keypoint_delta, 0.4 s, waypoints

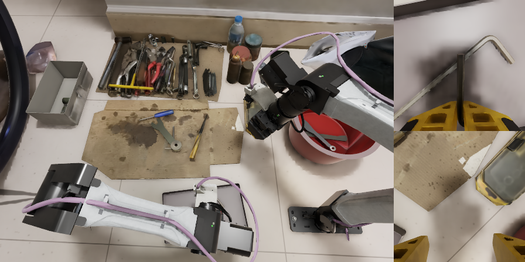R 173 564 309, -20 96 19, 75 3 66, 56. L 10 684 71, 5 96 27, 100 -4 -4, 5. Camera 722, -2 89 46, 100 2 0

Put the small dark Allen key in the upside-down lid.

R445502509493498516505494515 L498516501487502500496500499
